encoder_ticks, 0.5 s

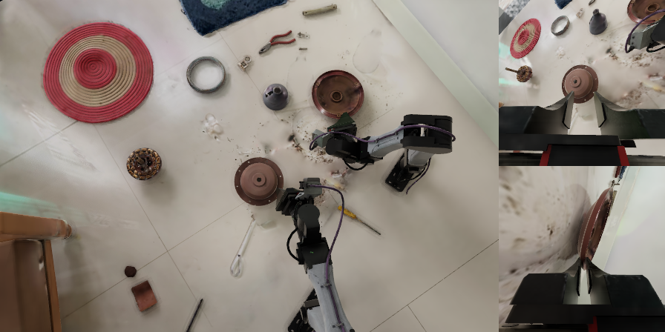R joints 29 99 24 20 58 -40, 287 -326 32, 68 -59 -44, 34 -28 90, 10. L joints -43 74 49 -2 -3 21, 304 55 197, 69 -57 -44, -72 -60 -34, 43. Camera 298 264 1391, 12 -17 -98, -81 -59 0
2382,3177,2319,2271,2707,1598,10,1558,2885,2607,2025,2016,2286,43

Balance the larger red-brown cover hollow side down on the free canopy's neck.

2383,2942,2425,1924,2695,1605,0,1558,2885,2607,2025,2016,2286,44
